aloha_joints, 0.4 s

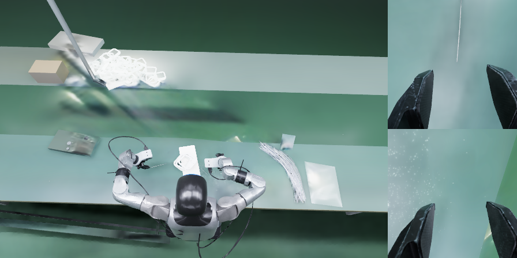R joints -59 -65 59 -35 -1 59 48, 310 -132 89, 48 14 -87, 86 11 50, 45. L joints -57 88 -61 17 -37 10 -69, 279 271 71, 15 -43 -89, -93 -37 2, 45. Camera -150 6 1191, 51 0 -86, 3 -100 1
[-0.989, 1.540, -1.072, 0.293, -0.640, 0.177, -1.209, 0.54, -1.035, -1.131, 1.028, -0.614, -0.022, 1.036, 0.833, 0.54]

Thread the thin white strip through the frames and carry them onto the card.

[-0.991, 1.543, -1.068, 0.302, -0.648, 0.174, -1.211, 0.55, -1.031, -1.133, 1.019, -0.615, -0.011, 1.038, 0.834, 0.55]
